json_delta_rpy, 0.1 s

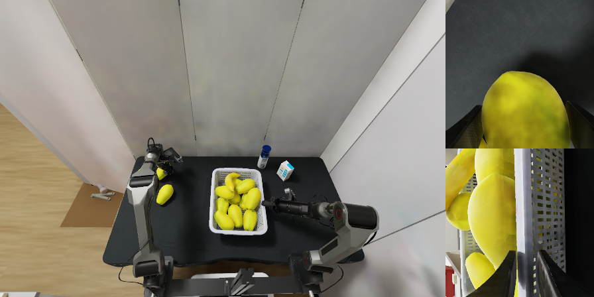R 260 -166 104, 38 77 -52, -3 -55 -83, 14. L 508 366 51, 19 4 -98, -70 -70 -16, 68. Camera -125 70 977, 64 -3 -76, -2 -100 3

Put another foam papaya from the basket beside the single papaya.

{"right": {"grip": 0.05}, "left": {"position": {"x": -0.1, "y": 0.1, "z": -2.7}, "grip": 0.45}}
